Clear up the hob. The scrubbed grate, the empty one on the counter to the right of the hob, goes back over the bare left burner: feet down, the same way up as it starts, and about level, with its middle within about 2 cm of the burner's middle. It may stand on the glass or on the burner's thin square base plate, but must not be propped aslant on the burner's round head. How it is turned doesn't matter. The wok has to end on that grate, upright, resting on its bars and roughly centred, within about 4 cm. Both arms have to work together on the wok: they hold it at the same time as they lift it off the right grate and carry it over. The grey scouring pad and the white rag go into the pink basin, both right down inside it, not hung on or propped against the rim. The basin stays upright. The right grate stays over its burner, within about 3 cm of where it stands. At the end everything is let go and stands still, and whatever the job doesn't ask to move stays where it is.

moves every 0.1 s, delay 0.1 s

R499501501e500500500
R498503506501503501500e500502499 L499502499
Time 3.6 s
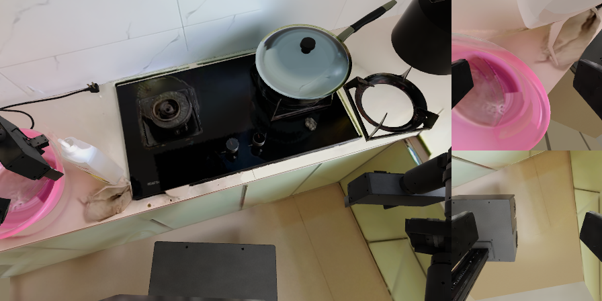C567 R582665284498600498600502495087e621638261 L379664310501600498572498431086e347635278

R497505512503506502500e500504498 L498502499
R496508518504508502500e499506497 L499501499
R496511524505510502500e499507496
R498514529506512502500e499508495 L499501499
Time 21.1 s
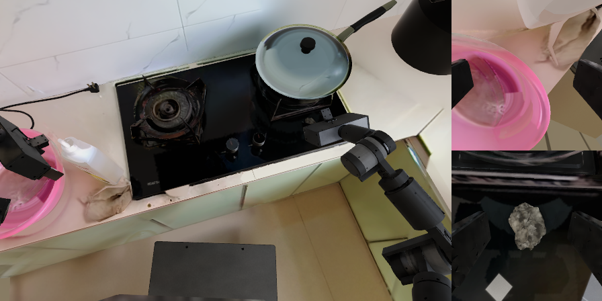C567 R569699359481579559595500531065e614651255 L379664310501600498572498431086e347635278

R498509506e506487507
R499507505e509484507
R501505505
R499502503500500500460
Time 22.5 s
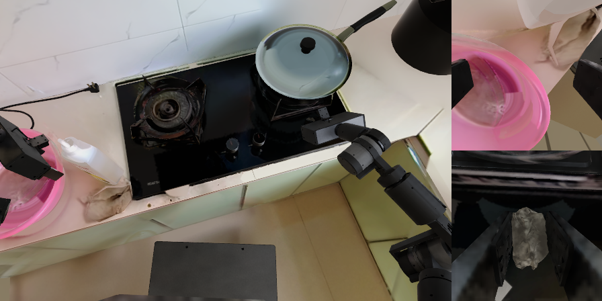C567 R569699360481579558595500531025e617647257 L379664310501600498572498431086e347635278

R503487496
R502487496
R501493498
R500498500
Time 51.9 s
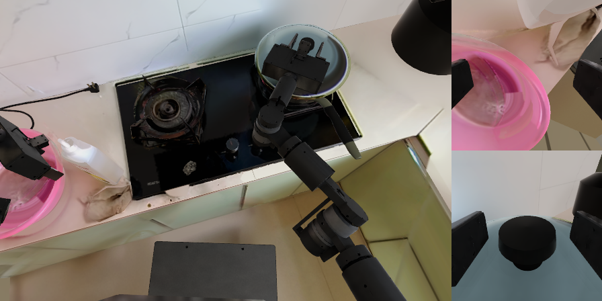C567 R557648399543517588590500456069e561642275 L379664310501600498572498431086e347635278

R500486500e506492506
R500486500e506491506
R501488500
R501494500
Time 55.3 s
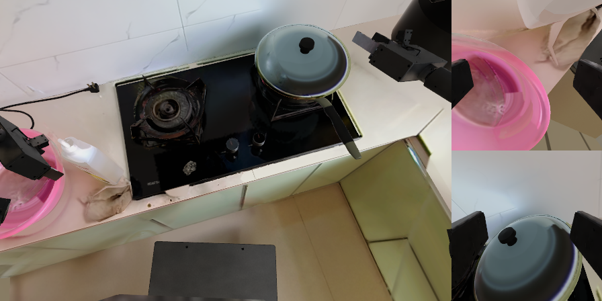C567 R587632380453529583584542533069e633628252 L379664310501600498572498431086e347635278

R511511486494499499500e507497492
R507506492496500500500e504498495
R503502497e502499498
hold
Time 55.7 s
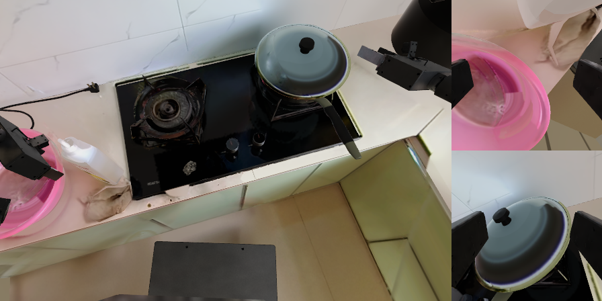C567 R590635376452535581585543531069e635627249 L379664310501600498572498431086e347635278

hold
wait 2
R498505497497499503500e499502500
R493519490490498510500e497508500
R487534479481497520500e495516498
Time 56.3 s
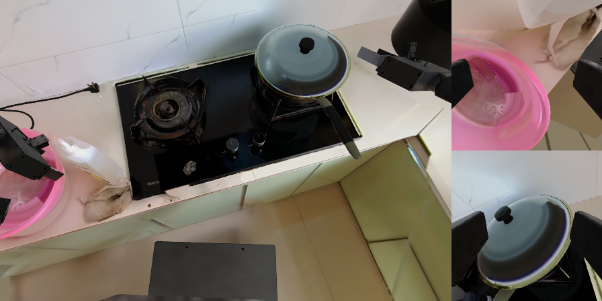C567 R589638374449536578581551530069e634629249 L379664310501600498572498431086e347635278

R481542469474495528500e493522497
R479542460470494533500e492526495
R479533454470494535500e491528492
R483524454472493535500e491528490
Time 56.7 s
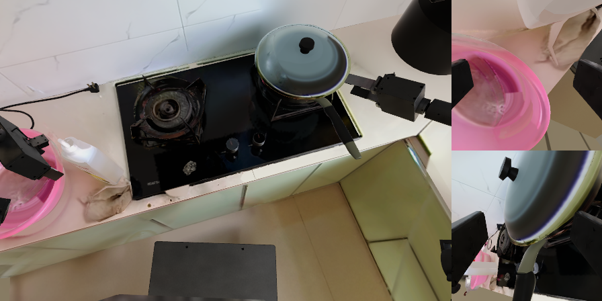C567 R580654358425533557543590504069e631638247 L379664310501600498572498431086e347635278

R489515458476494532500e491524491
R494508467482496525500e493519491
R498504481490497514500e496511494
R499501494497499505500e498504499
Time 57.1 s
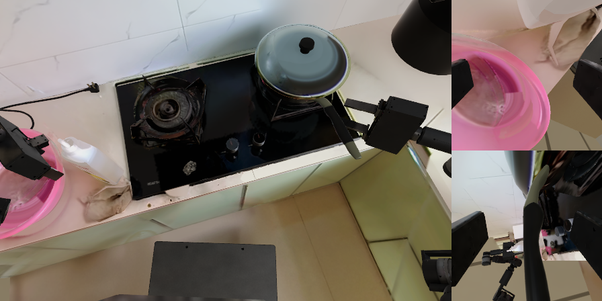C567 R576659344412516545508598480069e628646244 L379664310501600498572498431086e347635278

hold
hold
hold
hold
R495502502500500500488
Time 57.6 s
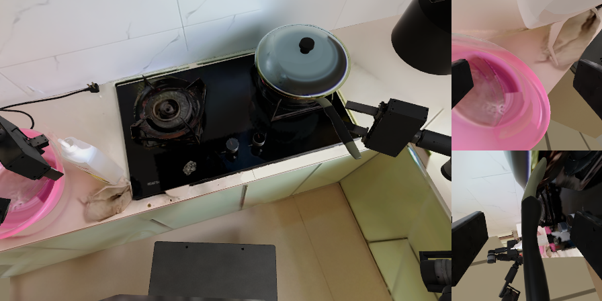C567 R576659344412515545507598480069e628647244 L379664310501600498572498431086e347635278

R490503505500500500488
R488503506500500500495
R488503506
R492502504
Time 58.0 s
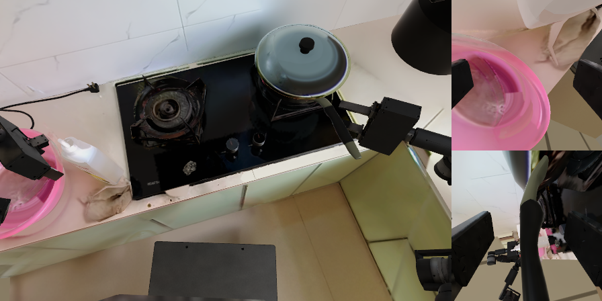C567 R572660346412515545506598480059e626648245 L379664310501600498572498431086e347635278

R492502504
R489503506
R488503506
R488503506
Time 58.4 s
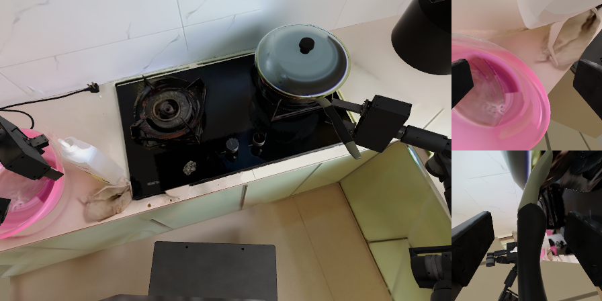C567 R568661349412514545506598480058e624649247 L379664310501600498572498431086e347635278

R492502504
R494501502500499500490
R495501502500499500490
R497500502500500500460
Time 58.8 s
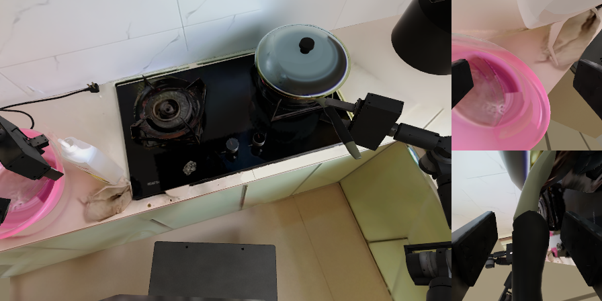C567 R565662350412514545506598480050e623649249 L379664310501600498572498431086e347635278

R499500501500500500460
R500500500500500500474
R500500500500500500477
R500500500500500500477
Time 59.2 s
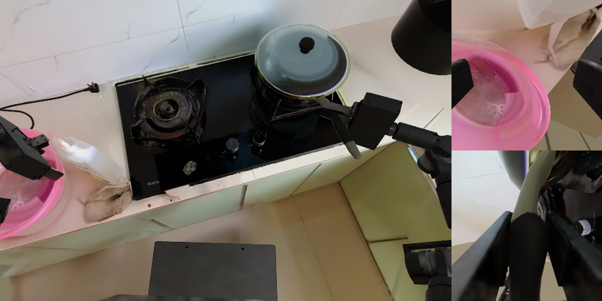C567 R565662350412515545506598480024e622649249 L379664310501600498572498431086e347635278

R500500500501500500477
R497500500500502500490
R494500499500504500490
R491501498500506500490
R488501498500508500490
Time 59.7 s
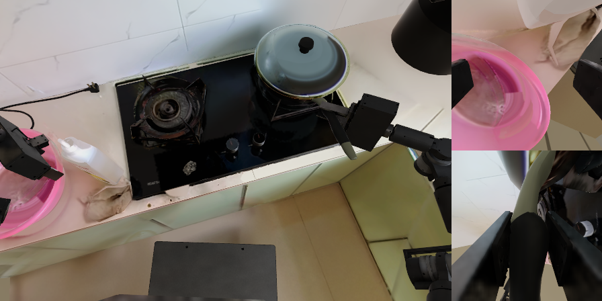C567 R561662350414515549505598479024e623651245 L379664310501600498572498431086e347635278

R486501497500508500490
R490501498500505500490
R492501499500505499490
R488500500501507500490
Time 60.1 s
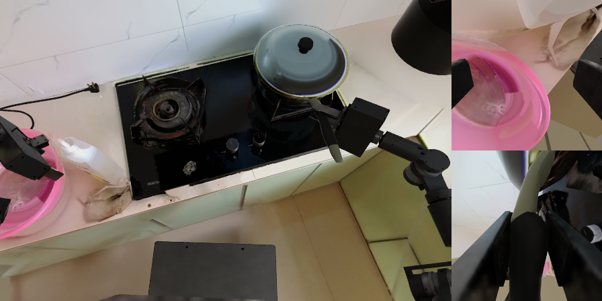C567 R557662350420515557503598479024e624655238 L379664310501600498572498431086e347635278

R487501500501508500490
R487501500500508500490
R491500499500506500490
R491501500500506499490
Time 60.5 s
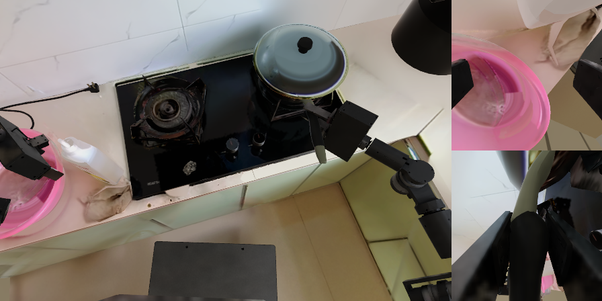C567 R551662350427515566501598479024e625657234 L379664310501600498572498431086e347635278

R488500502500508500490
R487500502500508500490
R487501501500508500490
R490501501500506500490
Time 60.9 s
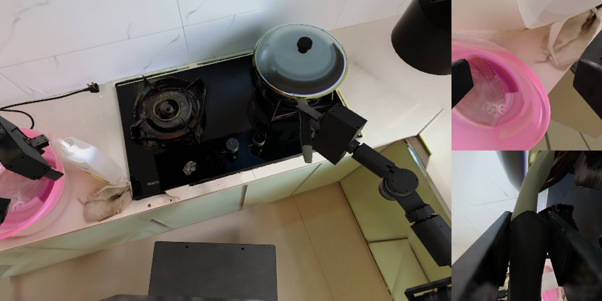C567 R546662351435515575498598479024e625656233 L379664310501600498572498431086e347635278

R491501502501506499490
R489500503500507500490
R487500503500507500490
R488499504501508499490
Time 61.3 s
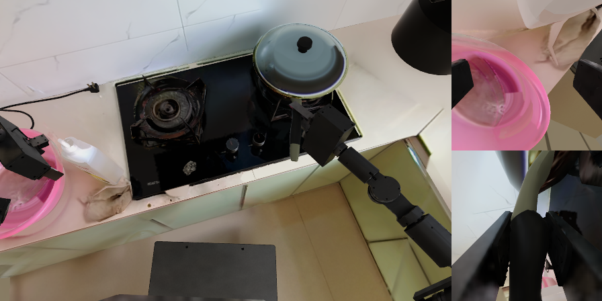C567 R541662352443515581496598479024e627652237 L379664310501600498572498431086e347635278

R492500503501506499490
R494498505500506500490
R491500505500507500490
R491500504500506500490
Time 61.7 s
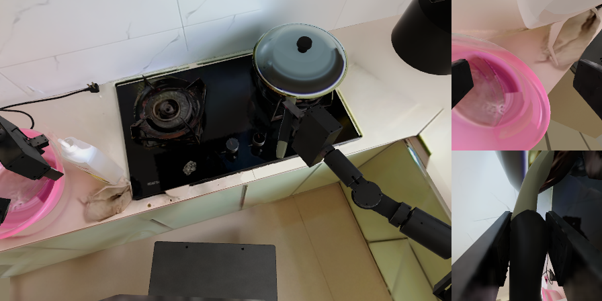C567 R537662354452515586494598480024e628645245 L379664310501600498572498431086e347635278

R491500503500505500490
R492500503500505500490
R492500503500505500490
R494500502500503500490
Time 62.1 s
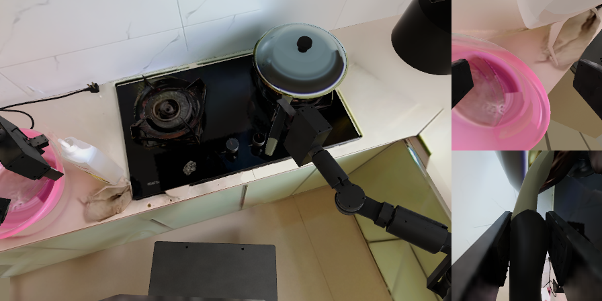C567 R534663355459515590493598481024e624645250 L379664310501600498572498431086e347635278

R495500502500502500490
R495500503500503500490
R494499503500503500490
R495499502500503500490
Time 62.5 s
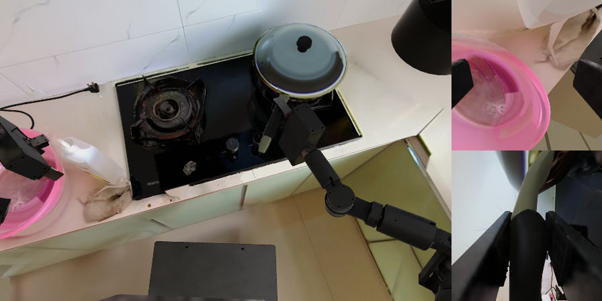C567 R532662357462515591492598481024e620647253 L379664310501600498572498431086e347635278

R496500502500503500490
R497500502
R497500501500502500490
R497500501
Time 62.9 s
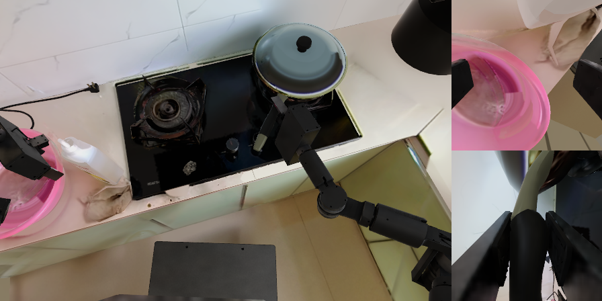C567 R530663357466515593492598481024e618648255 L379664310501600498572498431086e347635278

R497500502500501500490
R497499502500502500490
R498499501
R498500501
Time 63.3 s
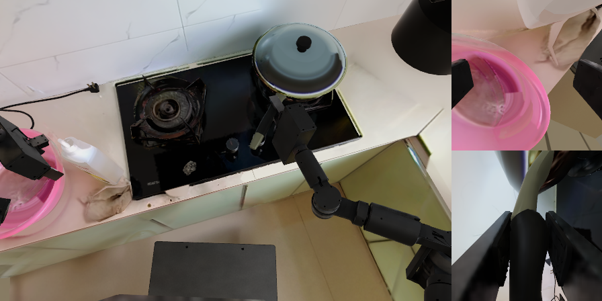C567 R529662358468515593491598481024e615648256 L379664310501600498572498431086e347635278

R498500501500501500490
R498500501
R498500501500502500490
R498500501
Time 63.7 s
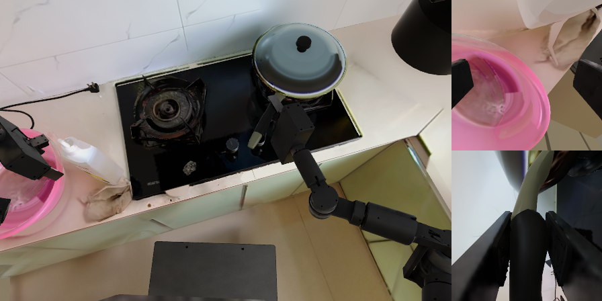C567 R529663358470515594491598481024e614649257 L379664310501600498572498431086e347635278

R498500501
R498500501500501500490
R497500501500502500490
R498500501
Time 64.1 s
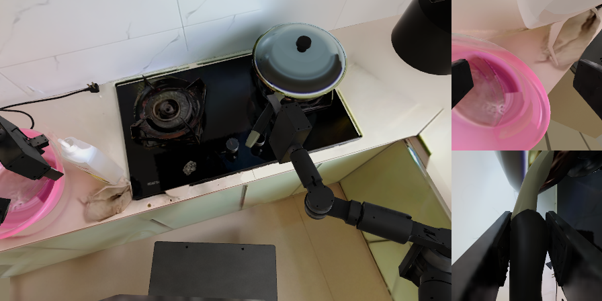C567 R528663359472515595490598481024e612650258 L379664310501600498572498431086e347635278

hold
hold
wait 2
L498490506503500499500e498494501
L494463520512499497500e492478504
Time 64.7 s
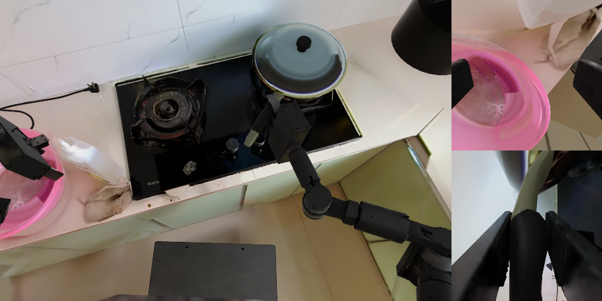C567 R528663359472515595490598481024e611650258 L379662311502600499572498431086e346631278

L490431532522498496500e487460505
L487409533529498495500e483450503
L487402526530499494500e483449498
L488413515526500495500e486456495
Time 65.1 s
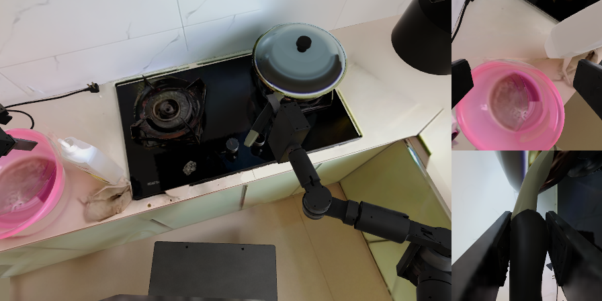C567 R528663359472515595490598481024e611650258 L374627324510593536575517436086e341617279

L492443505517500498500e491473495
L497478501506500499500e497489498
L500496500
hold
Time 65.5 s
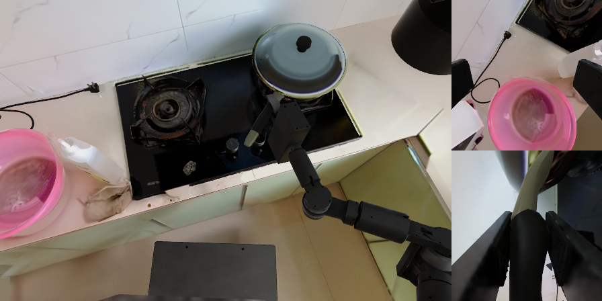C567 R528663359472515595490598481024e611650258 L373612325513586550575525438086e339608279

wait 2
L506505504499499499500e503502503
L522520513494497497500e513508510
L544539521488495495500e526516518
L564558525484494494500e538523523
